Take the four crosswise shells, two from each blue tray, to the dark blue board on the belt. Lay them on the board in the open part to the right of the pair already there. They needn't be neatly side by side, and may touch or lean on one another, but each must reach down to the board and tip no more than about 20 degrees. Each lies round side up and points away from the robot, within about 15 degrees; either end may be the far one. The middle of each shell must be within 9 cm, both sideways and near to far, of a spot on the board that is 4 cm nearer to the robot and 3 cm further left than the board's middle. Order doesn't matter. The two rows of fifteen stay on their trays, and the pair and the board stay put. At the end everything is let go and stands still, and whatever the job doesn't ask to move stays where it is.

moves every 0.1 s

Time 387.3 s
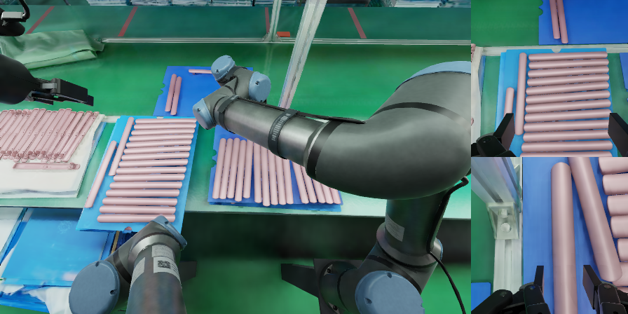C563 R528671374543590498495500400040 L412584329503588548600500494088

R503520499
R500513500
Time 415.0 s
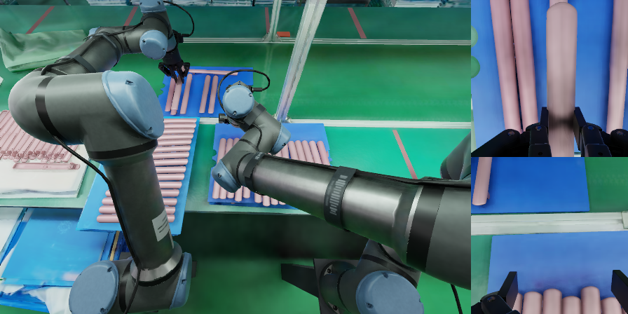C563 R509656367503588548600499495087 L443658433501600507600500495025

R532497454 L543524551
R524498467 L528539533
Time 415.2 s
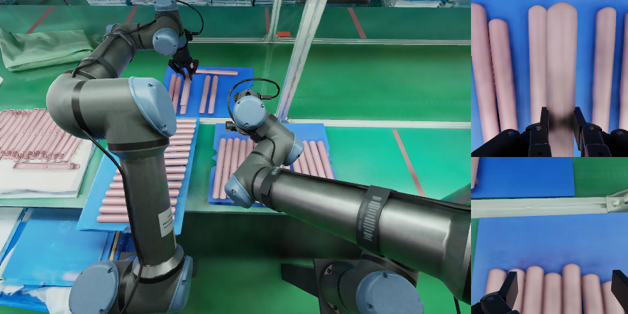C563 R515656359503588548600499495087 L450663442501600507600500495025

R516498477500499500500 L519546521499500500490
R507499490 L507543507
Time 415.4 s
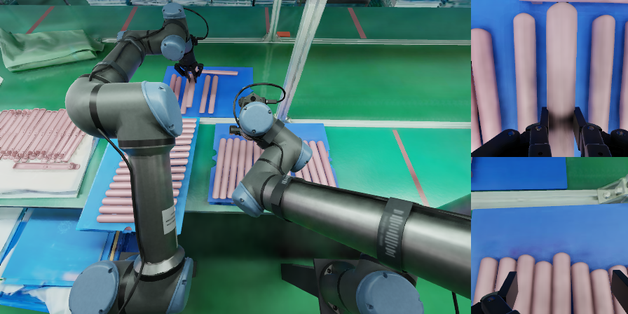C563 R518656355503588548600499495087 L453671445501600506600500495025

R502498495 L504536504
L501519501
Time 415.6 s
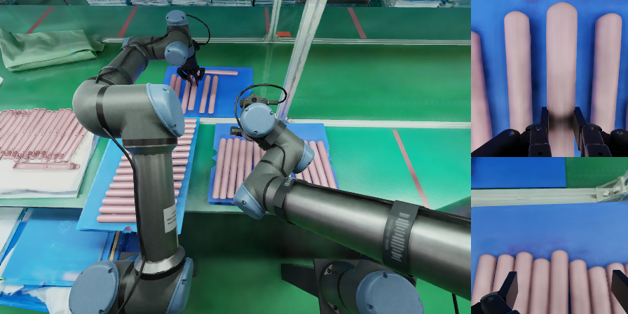C563 R518656355503588548600499496087 L453677446501600506600500495025

L501510500
hold
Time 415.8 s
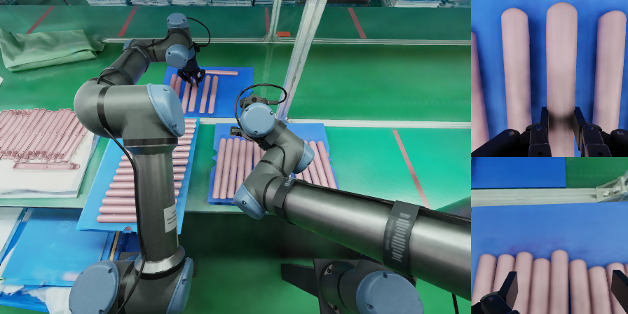C563 R518656354503588548600499496087 L453678446501600506600500495025

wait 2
L500506500
L500511500
